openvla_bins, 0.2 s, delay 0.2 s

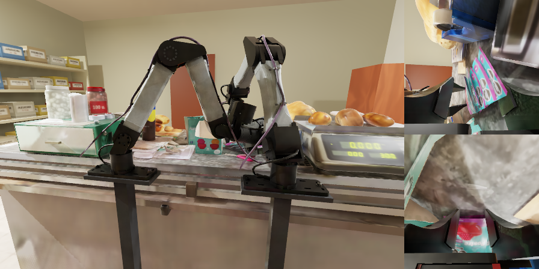R 140 29 888, -19 86 46, 84 -10 54, 50. L 224 23 743, 75 11 65, 6 97 -24, 77. Camera 243, 0 -97 -22

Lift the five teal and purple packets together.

130 129 123 123 128 125 148 126 126 129 122 127 120 229
